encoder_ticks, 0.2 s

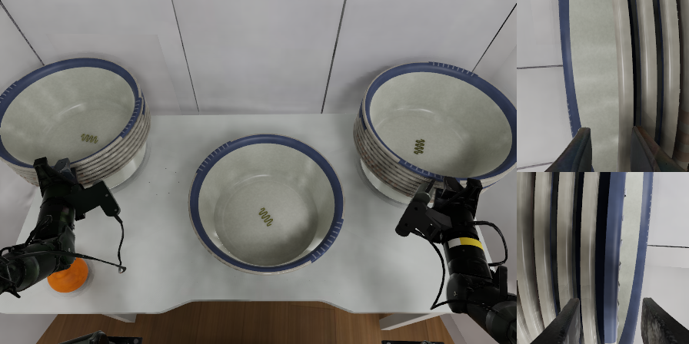R joints -12 71 -9 -1 -42 -89, 314 -363 226, 94 -21 -27, 26 -6 96, 30. L joints 17 82 -19 1 -45 90, 350 420 217, 91 33 -26, -25 -8 -97, 22. Camera -5 -2 804, 51 2 -86, 2 -100 -1
1907,2858,1948,2040,1566,1041,30,2241,2983,1836,2057,1534,3068,22

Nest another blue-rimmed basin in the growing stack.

1907,2858,1948,2040,1566,1041,30,2243,2987,1822,2060,1548,3067,20
